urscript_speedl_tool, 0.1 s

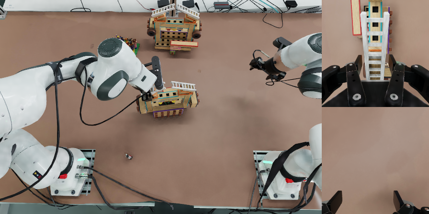R 473 842 463, -4 97 25, 85 17 -50, 88. L -51 781 340, 26 96 4, 13 0 -99, 51. Camera 1044, -1 95 33, 100 1 0

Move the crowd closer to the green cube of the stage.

speedl(in_tool([0.000, 0.000, 0.000, 0.00, 0.00, 0.00]), a=5) # right
rq_move(0) # right
speedl(in_tool([0.000, 0.000, 0.000, 0.00, 0.00, 0.00]), a=5) # left
rq_move(108) # left
